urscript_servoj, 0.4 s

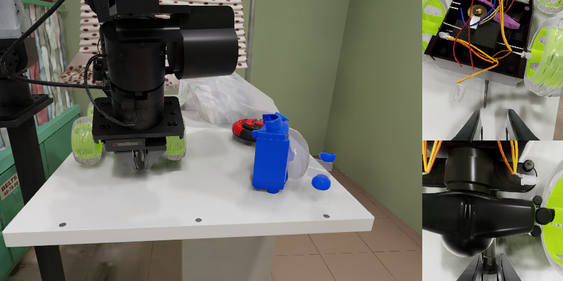R joints 14 107 60 -40 -27 -82, 293 -82 19, -6 45 -89, 99 11 -1, 14. L joints 4 87 36 -29 44 71, 246 131 47, 16 -68 -72, -95 -30 6, 21. Camera 332 -467 195, 14 92 -36, 99 -14 3
servoj([0.2378, 1.8728, 1.0475, -0.6974, -0.4698, -1.4333]) # right
rq_move(218) # right
servoj([0.0674, 1.5207, 0.6272, -0.5141, 0.7599, 1.2432]) # left
rq_move(201) # left

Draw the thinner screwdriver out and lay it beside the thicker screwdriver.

rq_move(255) # right
servoj([0.0549, 1.5270, 0.6298, -0.4857, 0.7590, 1.2738]) # left
rq_move(202) # left
